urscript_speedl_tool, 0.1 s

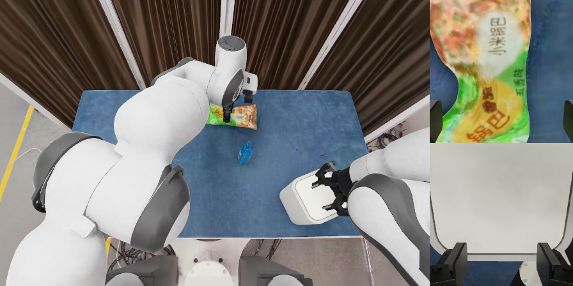R 297 629 103, -20 98 -7, 36 1 -93, 50. L 57 772 449, 3 100 -2, -12 -2 -99, 85. Camera 854, 1 93 38, 100 -1 0

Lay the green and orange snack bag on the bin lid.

speedl(in_tool([0.000, 0.000, 0.000, 0.00, 0.00, 0.00]), a=5) # right
rq_move(105) # right
speedl(in_tool([0.000, 0.000, 0.000, 0.00, 0.00, 0.00]), a=5) # left
rq_move(0) # left
